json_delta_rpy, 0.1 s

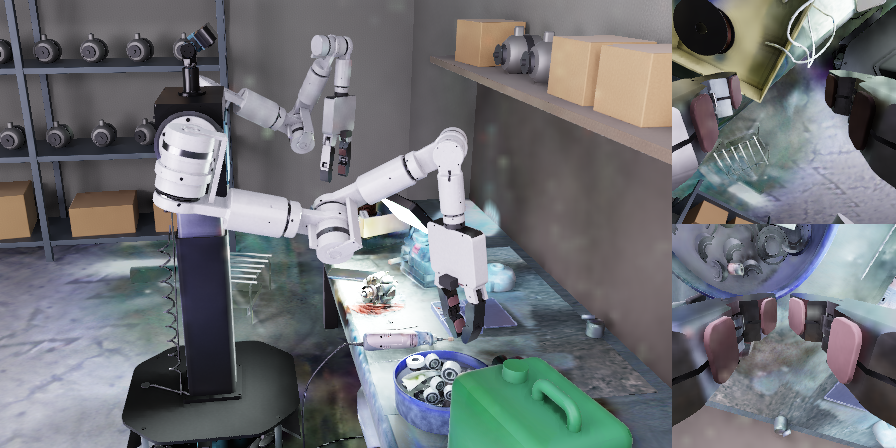R 626 -487 121, 14 -1 -99, -36 93 -6, 24. L 443 440 259, -8 -2 -100, -65 -76 7, 102. Camera 134 -1829 914, 13 93 -34, 99 -14 0

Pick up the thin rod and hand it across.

{"right": {"position": {"x": 0.2, "y": 3.3, "z": 0.2}, "grip": 0.27}}
